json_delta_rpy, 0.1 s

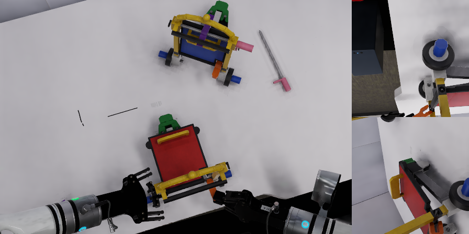R 206 -53 90, 56 78 -29, -43 -2 -90, 7. L 247 60 116, 3 -86 -51, 100 3 1, 10. Camera 163 50 978, 25 -7 -97, -27 -96 0

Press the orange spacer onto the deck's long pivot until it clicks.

{"right": {"position": {"x": 1.4, "y": -0.1, "z": -0.4}, "grip": 0.00}, "left": {"grip": 0.00}}
